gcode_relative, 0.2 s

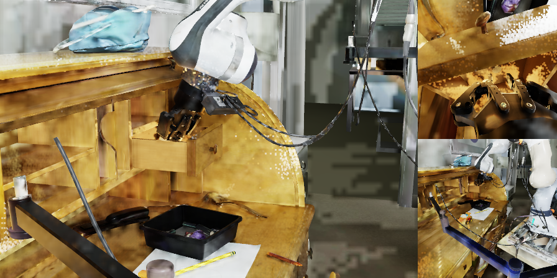R 720 -86 197, 44 14 -89, -8 99 11, 35. Camera -77 824 468, 58 -79 -21, -80 -59 0

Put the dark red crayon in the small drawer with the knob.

G91 G1 X-5.1 Y-1.7 Z14.8 A0.0 B0.0 C0.0 S34.1
